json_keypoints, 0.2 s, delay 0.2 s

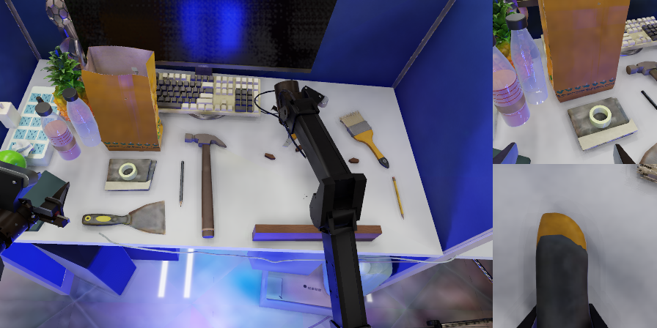R 607 -300 40, 45 -43 -78, -66 -75 3, 30. L 335 299 201, 88 -33 -34, -35 -94 0, 61. Camera 0 -5 846, 50 -12 -86, -7 -99 10
{"right": {"points": [553.2, -248.0, 134.0, 623.9, -281.0, 39.5, 590.9, -318.5, 41.2]}, "left": {"points": [229.7, 338.5, 242.2, 321.0, 260.9, 201.0, 349.5, 337.2, 200.7]}}

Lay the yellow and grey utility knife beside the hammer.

{"right": {"points": [475.8, -167.1, 188.1, 549.8, -188.1, 95.5, 541.8, -206.4, 95.4]}, "left": {"points": [229.7, 338.2, 242.5, 321.1, 261.0, 201.2, 349.3, 337.0, 200.9]}}
